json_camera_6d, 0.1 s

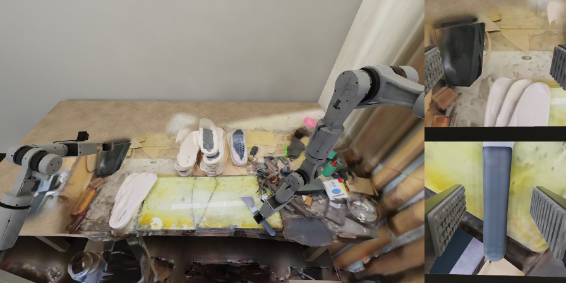R 214 310 833, -7 61 79, 85 -37 37, 53. L -429 19 779, 1 -3 100, 100 -2 -1, 81. Base. Camera 857, 0 -71 -71
{"right": {"position": [0.214, 0.310, 0.833], "rotation": [-0.519, -0.698, 0.493, 0.851, -0.373, 0.369], "gripper": 0.053}, "left": {"position": [-0.429, 0.019, 0.779], "rotation": [-0.024, -0.999, -0.027, 1.000, -0.024, -0.014], "gripper": 0.081}, "base": [0.000, 0.000, 0.000]}

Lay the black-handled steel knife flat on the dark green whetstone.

{"right": {"position": [0.212, 0.313, 0.836], "rotation": [-0.524, -0.686, 0.506, 0.849, -0.374, 0.373], "gripper": 0.054}, "left": {"position": [-0.429, 0.019, 0.779], "rotation": [-0.024, -0.999, -0.029, 1.000, -0.023, -0.014], "gripper": 0.081}, "base": [0.000, 0.000, -0.001]}
